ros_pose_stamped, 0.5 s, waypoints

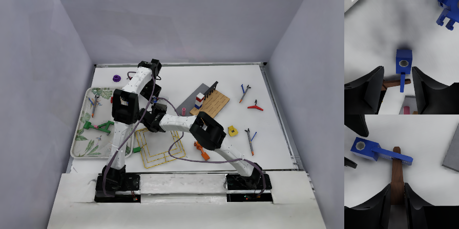R 386 113 20, 88 -19 -43, -26 -96 -9, 20. L 463 159 44, 11 18 -98, 85 -53 0, 46. Camera -173 54 959, 50 0 -87, -1 -100 0
right_pose: {position: {x: 0.3862, y: 0.1130, z: 0.0197}, orientation: {x: 0.835, y: -0.133, z: 0.532, w: 0.032}}
right_gripper: {position: 0.0198}
left_pose: {position: {x: 0.4633, y: 0.1585, z: 0.0441}, orientation: {x: -0.871, y: -0.480, z: -0.092, w: 0.053}}
left_gripper: {position: 0.0459}

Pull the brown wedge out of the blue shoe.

right_gripper: {position: 0.0000}
left_pose: {position: {x: 0.4704, y: 0.1574, z: 0.0226}, orientation: {x: -0.882, y: -0.461, z: -0.090, w: 0.031}}
left_gripper: {position: 0.0455}
